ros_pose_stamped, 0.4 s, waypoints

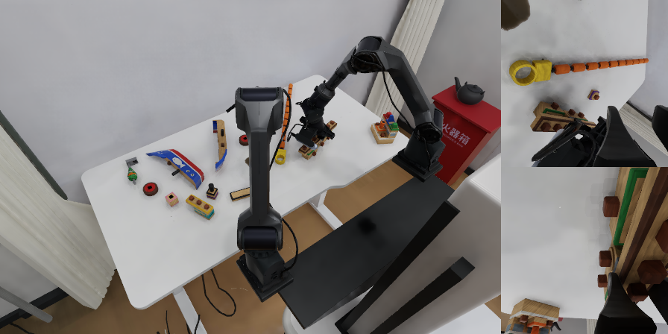R 318 -218 66, 10 -44 -89, 97 23 0, 31. L 393 -43 198, 38 -54 -75, 70 -36 62, 37. Camera -257 508 932, 53 -37 -77, -57 -82 0
right_pose: {position: {x: 0.3179, y: -0.2178, z: 0.0657}, orientation: {x: 0.605, y: 0.761, z: -0.145, w: 0.182}}
right_gripper: {position: 0.0313}
left_pose: {position: {x: 0.3929, y: -0.0431, z: 0.1978}, orientation: {x: 0.825, y: 0.441, z: 0.040, w: 0.352}}
left_gripper: {position: 0.0367}

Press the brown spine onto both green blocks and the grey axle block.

right_pose: {position: {x: 0.3162, y: -0.2171, z: 0.0623}, orientation: {x: 0.607, y: 0.760, z: -0.148, w: 0.180}}
right_gripper: {position: 0.0000}
left_pose: {position: {x: 0.3926, y: -0.0433, z: 0.1979}, orientation: {x: 0.825, y: 0.441, z: 0.040, w: 0.351}}
left_gripper: {position: 0.0360}
